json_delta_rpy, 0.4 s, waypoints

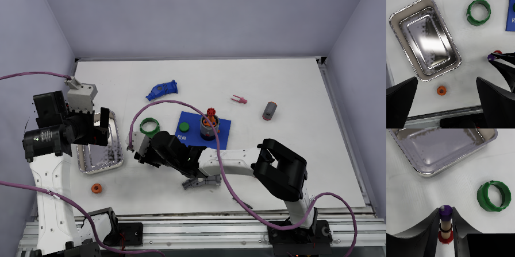R 246 207 106, 40 80 -45, 92 -31 25, 18. L 246 331 255, 67 -11 -73, -15 -99 1, 86. Camera -155 47 969, 50 -1 -87, -1 -100 1

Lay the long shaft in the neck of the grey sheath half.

{"right": {"position": {"x": -32.0, "y": -24.7, "z": -2.9}, "rotation": {"roll": -22.9, "pitch": 5.4, "yaw": 8.9}, "grip": 0.00}, "left": {"position": {"x": -12.6, "y": 45.2, "z": 1.1}, "rotation": {"roll": 0.0, "pitch": -4.6, "yaw": 21.6}, "grip": 1.00}}
